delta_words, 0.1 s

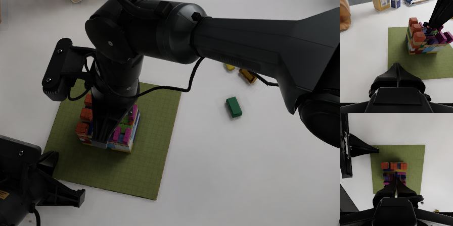R -101 620 272, -17 98 -4, 21 7 97, 0. L -201 674 217, 21 68 70, 96 0 -29, 0. Camera 688, -2 92 40, 100 2 0

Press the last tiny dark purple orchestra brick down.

R left 1 down 12 tipaway 0 L left 1 down 4 near 4 tipnear 2
